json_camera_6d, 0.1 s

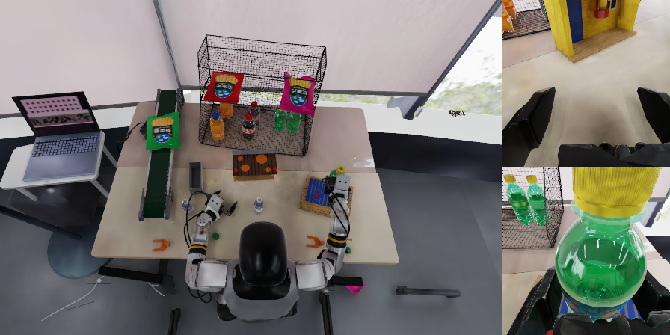R 329 43 1110, 12 -61 78, 99 12 -7, 58. L -101 128 1198, 53 -54 65, 83 51 -24, 82. Camera 1126, 2 -51 -86
{"right": {"position": [0.329, 0.043, 1.110], "rotation": [0.051, -0.783, -0.620, 0.991, 0.116, -0.065], "gripper": 0.058}, "left": {"position": [-0.101, 0.128, 1.198], "rotation": [0.204, -0.666, -0.717, 0.826, 0.511, -0.239], "gripper": 0.082}}

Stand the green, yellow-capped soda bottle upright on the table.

{"right": {"position": [0.353, 0.040, 1.095], "rotation": [0.072, -0.759, -0.647, 0.983, 0.166, -0.085], "gripper": 0.017}, "left": {"position": [-0.101, 0.128, 1.198], "rotation": [0.204, -0.666, -0.717, 0.826, 0.511, -0.239], "gripper": 0.082}}
